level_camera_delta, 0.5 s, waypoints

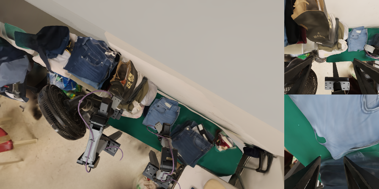R 172 1588 -108, 3 98 17, 80 -12 59, 49. L -168 1198 75, 24 89 38, 86 0 -52, 90. Camera 1698, 0 99 12, 100 0 0

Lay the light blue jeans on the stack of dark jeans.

R495539506497490499499
